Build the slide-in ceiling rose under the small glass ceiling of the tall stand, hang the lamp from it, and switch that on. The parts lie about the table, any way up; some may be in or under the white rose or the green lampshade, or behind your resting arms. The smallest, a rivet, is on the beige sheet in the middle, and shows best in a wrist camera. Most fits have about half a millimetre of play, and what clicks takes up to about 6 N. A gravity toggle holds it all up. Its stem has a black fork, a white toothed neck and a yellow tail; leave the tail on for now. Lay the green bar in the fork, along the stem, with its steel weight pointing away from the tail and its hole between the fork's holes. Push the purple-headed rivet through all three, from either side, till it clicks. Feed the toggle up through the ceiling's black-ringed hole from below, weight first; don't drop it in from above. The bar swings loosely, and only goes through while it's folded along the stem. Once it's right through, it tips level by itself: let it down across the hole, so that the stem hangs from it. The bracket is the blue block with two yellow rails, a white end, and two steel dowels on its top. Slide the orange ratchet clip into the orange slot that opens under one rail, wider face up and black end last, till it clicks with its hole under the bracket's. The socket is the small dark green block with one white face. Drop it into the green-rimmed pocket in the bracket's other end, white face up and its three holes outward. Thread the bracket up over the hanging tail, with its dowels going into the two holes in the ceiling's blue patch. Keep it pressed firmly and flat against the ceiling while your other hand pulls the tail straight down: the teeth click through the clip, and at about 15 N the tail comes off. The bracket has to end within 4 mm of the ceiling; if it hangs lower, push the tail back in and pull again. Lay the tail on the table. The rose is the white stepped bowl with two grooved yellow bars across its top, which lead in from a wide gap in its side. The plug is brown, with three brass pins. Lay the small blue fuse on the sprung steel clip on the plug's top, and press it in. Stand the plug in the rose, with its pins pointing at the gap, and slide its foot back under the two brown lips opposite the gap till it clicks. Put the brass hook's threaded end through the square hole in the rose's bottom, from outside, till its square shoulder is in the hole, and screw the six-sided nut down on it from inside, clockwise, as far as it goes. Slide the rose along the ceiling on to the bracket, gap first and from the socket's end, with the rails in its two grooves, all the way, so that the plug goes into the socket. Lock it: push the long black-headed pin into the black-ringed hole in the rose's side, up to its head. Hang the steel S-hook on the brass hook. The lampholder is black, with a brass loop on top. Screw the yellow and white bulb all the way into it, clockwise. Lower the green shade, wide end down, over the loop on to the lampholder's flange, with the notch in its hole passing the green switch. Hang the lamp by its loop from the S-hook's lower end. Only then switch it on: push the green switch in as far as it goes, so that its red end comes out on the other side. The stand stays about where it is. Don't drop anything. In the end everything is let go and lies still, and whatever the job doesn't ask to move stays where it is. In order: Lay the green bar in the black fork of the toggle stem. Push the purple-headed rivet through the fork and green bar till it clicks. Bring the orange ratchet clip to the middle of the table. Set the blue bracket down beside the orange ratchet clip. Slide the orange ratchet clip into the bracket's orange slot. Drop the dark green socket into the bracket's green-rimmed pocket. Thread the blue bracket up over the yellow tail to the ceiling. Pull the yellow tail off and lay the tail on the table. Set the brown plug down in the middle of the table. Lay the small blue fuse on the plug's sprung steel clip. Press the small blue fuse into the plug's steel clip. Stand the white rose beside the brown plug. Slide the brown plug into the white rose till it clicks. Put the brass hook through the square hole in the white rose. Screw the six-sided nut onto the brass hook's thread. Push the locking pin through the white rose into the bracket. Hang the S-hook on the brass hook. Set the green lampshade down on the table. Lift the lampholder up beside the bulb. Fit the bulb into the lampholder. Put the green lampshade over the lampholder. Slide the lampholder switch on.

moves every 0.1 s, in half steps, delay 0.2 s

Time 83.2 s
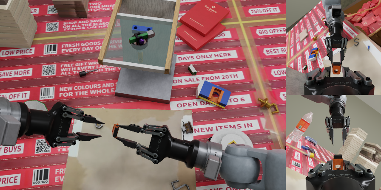C559 R485671324404494529528446579027e629630271 L478661320575564518472554421030e374621231

R514518501530502470490
R522520503543500457490
R522524499549496449490
R524520502554490447490
R524522498552486445490e515478481
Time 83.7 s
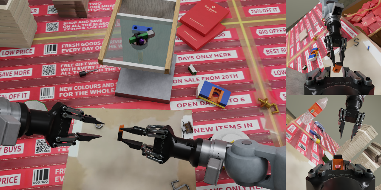C559 R489677325406515530506420560027e632625268 L478661320575564518472554421030e374621231

R526524502550482445490e511482485
R524518502549478449490
R524520504547472449490
R526524504546470447490
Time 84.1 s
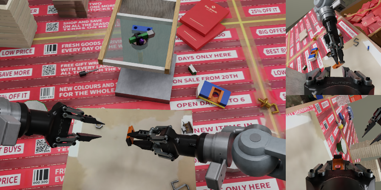C559 R494683325413541528465410525027e634619266 L478661320575564517472554420030e374621231

R524524504543464449490
R522524499539460448490
R524524504537458448490e478488531
R524524504535454450490e476490535
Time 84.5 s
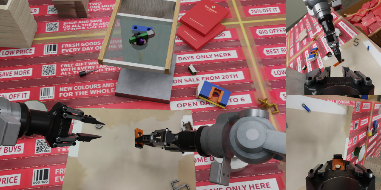C559 R500689325428565524431429485027e632614270 L478662320575564517472554420030e374621231

R524524506531450452490
R528526508529450452490
R527528510525446454490
R528528506521444453490
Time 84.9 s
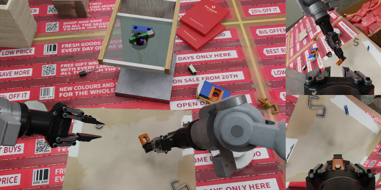C559 R506695325447583519425465444027e625609278 L478662320575564517472554420030e374621231

R525526510517446457490e430416554
R524524508513448461490e408368552
R529518514510460467490
R525512514506472476490
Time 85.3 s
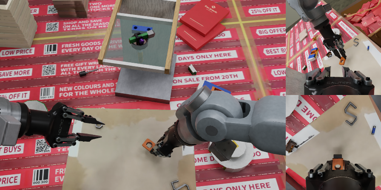C559 R510701324468594511448493415027e614598287 L478662320575564517472554420030e374621231

R512506507503488488490e463458510
R505500508e482478503
R502500504
hold
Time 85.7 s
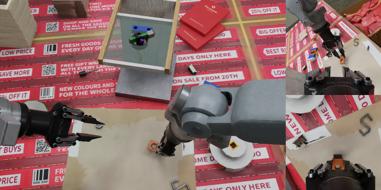C559 R512702325477597511458500409027e605586291 L478662320575564517472554420030e374621231

hold
R496512502500500502490
R494524502500502504490
R498528502e475484508
R502522502e465468508
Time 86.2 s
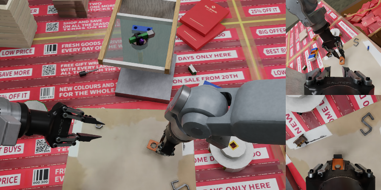C559 R512704325476596511458500409027e604585292 L478662320575564517472554420030e374621231

R504510506
R504506506
R504506504e480480503
R504506502e482480503
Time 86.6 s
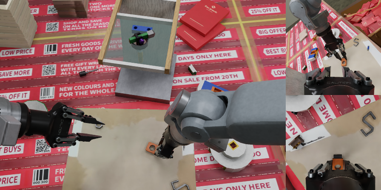C559 R511707325475596511458500409027e599582293 L478662320575564517472554420030e374621231

R506506500
R506506500
R506506500
R506506500
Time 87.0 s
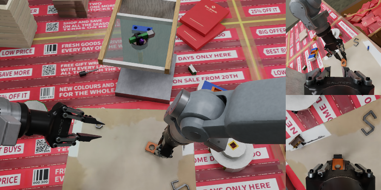C559 R511707326475596512458500409027e598580293 L478662320575564517472554420030e374621231

R506506500
R506506500
R506506500
R506506500
R506506500
R506506500
R506506500
R506506500498500498514
R506506500498500498510
R506504500500500498508e470468500
Re462458498
R510486499
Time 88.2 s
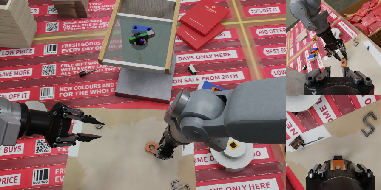C559 R511707326475596511457499410036e597578292 L478662320575564517472554420030e374621231

R514470497
R510458497e496450474
R510456495e488444471
R508472499
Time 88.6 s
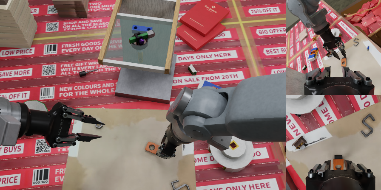C559 R513704325475596511457499410036e594572291 L478662320575564517472554420030e374621231

R502492500
hold
hold
hold
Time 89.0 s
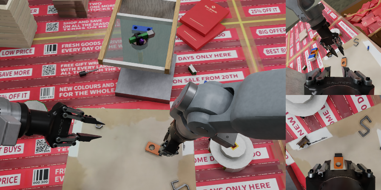C559 R514699325476596511458500409036e594566287 L478662320575564517472554420030e374621231

hold
R523492522500500502540
R547482543500500504540
R577476577504504504534
R588474590506502504514e530484472
R594480598506502504500e521490479
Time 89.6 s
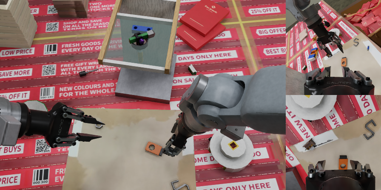C559 R522697331473596510459498409075e598566285 L478662320575564517472554420030e374621231

R598486603506504504500
R596496602506504504500
R594504602504504504500
R584510598504502504500
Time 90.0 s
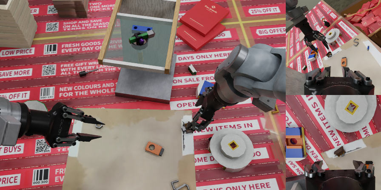C559 R540695349469594513459499409079e603567282 L478662320575564517472554420030e374621231

R580514595506502504500
R561516572
R549514555
R524506530
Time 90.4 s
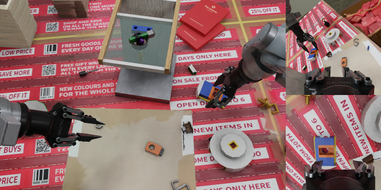C559 R554697366466593515458500409079e604573285 L478662320575564517472554420030e374621231

R511500515e506510502
R502500504e508506499
hold
hold
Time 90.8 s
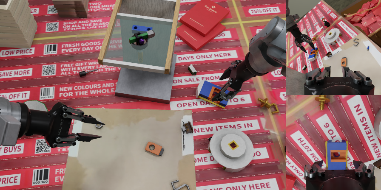C559 R556698369466593515458500409079e604576287 L478662320575564517472554420030e374621231

R504498502
R504498502
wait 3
R496514506500500502500
R489530509
R488538505
R486532505
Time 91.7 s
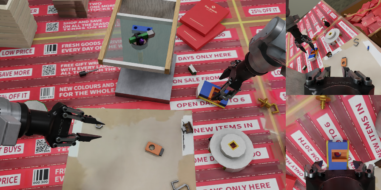C559 R556701370466593516458500409079e604578288 L478662320575564517472554420030e374621231

R490520503
R494514502
R496506502
R496502502
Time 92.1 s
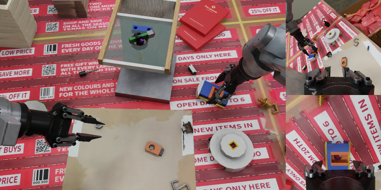C559 R554705371466593515458500409079e603580290 L478662320575564517472554420030e374621231

hold
hold
hold
R498502500500500502471
R498502500500500502471
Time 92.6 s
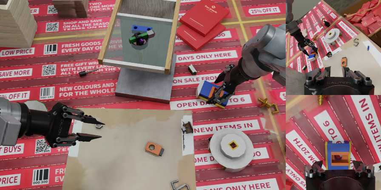C559 R554705371466593515458500409079e602581290 L478662320575564517472554420030e374621231

R500502498500500500478
R500502500500500500487
R500500498500500500487
R500500498500500500487
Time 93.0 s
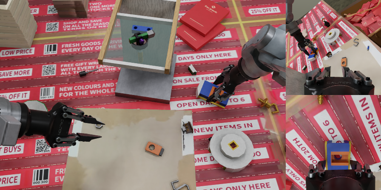C559 R554705371465592516458500409064e603581290 L478662320575564517472554420030e374621231

hold
R500480498 L500500500500500500540
R500458498 L500500500500500500540
R472446470488512523490 L516504505520504495536
R446450440477524545490 L532510508541508491518
R435460420468530554490 L536518496549510489508
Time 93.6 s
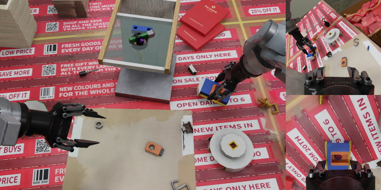C559 R551699369460591514455494411064e606580287 L479661322576562521473559424069e373621229

R425458415464530556490 L537518492551510489500
R424458411458526555490 L537520488547510487500
R426462409454522553490 L537522488545512485500
R426462411452518553490e544554477 L535526490543518481500
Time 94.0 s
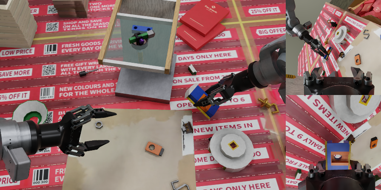C559 R540691355433574507447459426064e616584281 L485664323581547535474582449076e372623224

R426460409450516553490e537556482 L535526490539520479500
R428460411447512551490 L536532498536524474500
R428462411445506547490 L540532501536528470500
R437468424451502541490 L536532508530526470500
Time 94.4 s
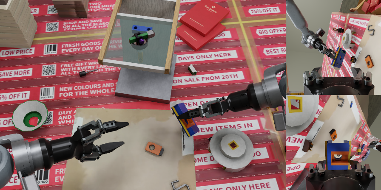C559 R525683338410544497462419455064e624593277 L493668320591522534483597482076e374630225

R444472430458500535490 L533528512526524472500
R459480449468498526490 L525520516519516479500
R470486462477496517490 L517518515511510485500
R485492483490498507490 L503506510505504492500e512500529
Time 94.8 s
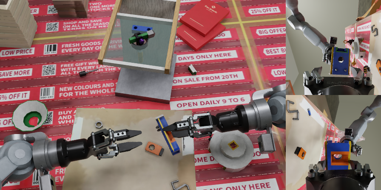C559 R513676324402516489486402485064e624600279 L502673320598496517503600505076e381644236

R494494494 L500504506e501486518
R498496498 L496500502
R498496498
R498496498
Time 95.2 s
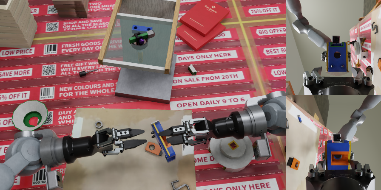C559 R511675321401510487491401492064e623602281 L503675321599491514508599508076e384647242

R498496498
R498496498
R498496500
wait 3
L520500501
L540498503
L550494499
L544494501e512490533
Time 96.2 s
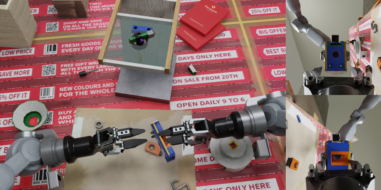C559 R511675321401510487491401492064e623602281 L506675322599491515508599508076e385647243

L532496502e508482533
L522500497
L510502497
L504500498
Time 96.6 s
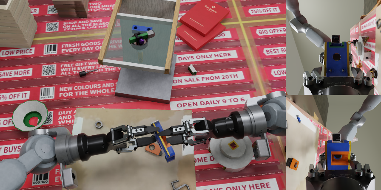C559 R511675321401510487491401492064e623602281 L512674322599491514508599509076e387646247

hold
hold
hold
L502500498500502498472
L502500498500502498472
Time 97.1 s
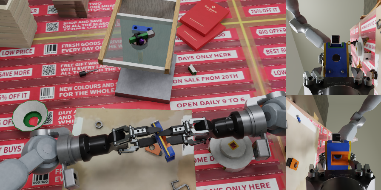C559 R511675321401510487491401492064e623602281 L513674322599491514508599508076e387647248

L502502502500500500479
L502500500500500500479e498490506
L500502500500500500479e498490506
hold
